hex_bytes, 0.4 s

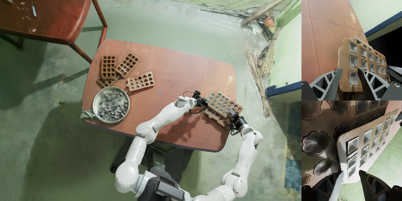R 604 1245 113, -21 61 77, -57 -71 41, 29. L 415 1248 192, 81 55 20, 58 -71 -41, 28. Camera 1318, 0 99 15, 100 0 0

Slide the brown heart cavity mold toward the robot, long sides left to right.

7B386A5198087FB7FDA688846E04CE882A59520A53
